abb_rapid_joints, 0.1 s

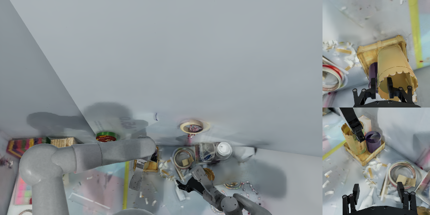R joints -14 79 -30 -132 55 10 -7, 330 -133 149, 59 59 -56, 71 -71 0, 70. L joints -95 15 117 -88 18 -27 -57, 418 34 112, 14 -1 -99, 25 97 3, 21. Camera 71 -50 1278, 46 2 -89, 1 -100 -2
T_ROB_R: MoveAbsJ [-14.1,79.1,-30.1,-131.8,54.5,10.5,-6.6], vmax, fine, tool0;
T_ROB_R: g_MoveTo 69.6;
T_ROB_L: MoveAbsJ [-94.9,14.7,117.0,-88.3,18.5,-27.1,-57.3], vmax, fine, tool0;
T_ROB_L: g_MoveTo 21.1;

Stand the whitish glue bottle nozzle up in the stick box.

T_ROB_R: MoveAbsJ [-11.4,78.4,-29.6,-130.8,54.4,14.9,-1.9], vmax, fine, tool0;
T_ROB_R: g_MoveTo 57.5;
T_ROB_L: MoveAbsJ [-97.1,15.5,116.0,-90.1,16.2,-27.5,-58.9], vmax, fine, tool0;
T_ROB_L: g_MoveTo 21.8;
